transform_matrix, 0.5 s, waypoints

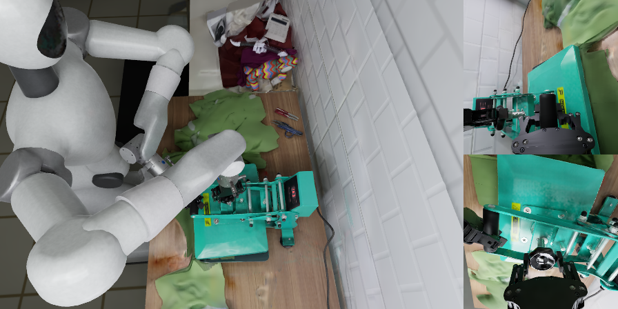R 416 -203 213, -1 -2 -100, 97 22 -2, 48. L 318 -205 151, 64 -62 -46, -58 1 -81, 28. Camera 401 -495 1054, 4 45 -89, 100 -9 0
right matrix: -0.224 0.975 -0.011 0.416 0.974 0.224 -0.024 -0.203 -0.021 -0.016 -1.000 0.213; gripper: 0.048
left matrix: -0.507 -0.580 0.638 0.318 -0.787 0.009 -0.617 -0.205 0.352 -0.814 -0.461 0.151; gripper: 0.028

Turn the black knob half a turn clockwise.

right matrix: 0.463 0.886 -0.006 0.418 0.886 -0.463 -0.002 -0.197 -0.004 -0.004 -1.000 0.214; gripper: 0.045
left matrix: -0.507 -0.580 0.638 0.318 -0.786 0.008 -0.618 -0.205 0.353 -0.814 -0.460 0.151; gripper: 0.027
